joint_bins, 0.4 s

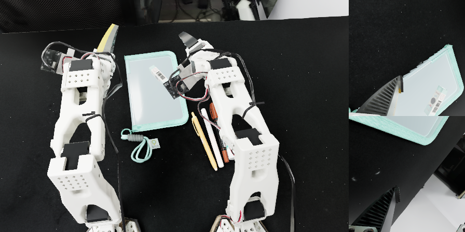R joints -10 33 -26 39 31, 353 -45 81, 68 12 -73, 54 58 60, 68. L joints -13 18 -12 57 -19, 301 142 82, 48 2 -88, 85 -27 45, 114. Camera -17 13 532, 45 -2 -89, -1 -100 1

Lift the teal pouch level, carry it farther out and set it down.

done
